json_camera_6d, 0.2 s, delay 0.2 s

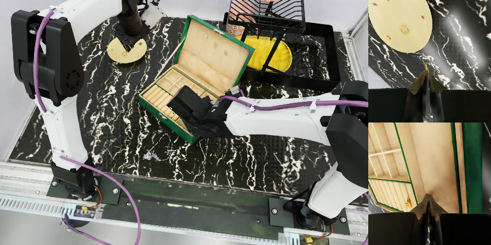R 12 -15 721, -5 -20 98, 48 85 20, 0. L -180 -248 775, -4 9 100, 66 75 -4, 2. Camera 679, 0 -48 -88
{"right": {"position": [0.012, -0.015, 0.721], "rotation": [0.876, -0.479, -0.059, 0.481, 0.854, 0.200], "gripper": 0.000}, "left": {"position": [-0.180, -0.248, 0.775], "rotation": [0.752, -0.653, 0.087, 0.657, 0.752, -0.041], "gripper": 0.002}}

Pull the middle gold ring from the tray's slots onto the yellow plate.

{"right": {"position": [0.016, -0.008, 0.725], "rotation": [0.868, -0.494, -0.054, 0.496, 0.852, 0.171], "gripper": 0.000}, "left": {"position": [-0.221, -0.326, 0.844], "rotation": [0.858, -0.491, 0.153, 0.450, 0.861, 0.238], "gripper": 0.000}}
